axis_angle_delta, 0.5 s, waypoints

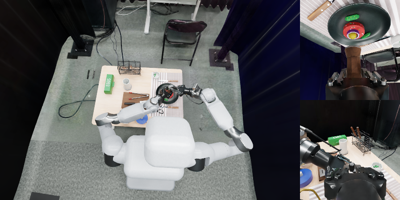R 504 -114 233, 34 81 -48, 92 -39 0, 17. L 536 -127 164, 71 -51 -49, 58 81 -1, 38. Camera -21 28 1351, 35 1 -94, 5 -100 1

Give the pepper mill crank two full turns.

right position: 0.0 -0.2 0.0; rotation: 0.40 0.12 -0.91 0.2; gripper: 1.4
left position: 0.1 0.2 0.0; rotation: 0.06 -0.54 0.84 0.3; gripper: 0.0
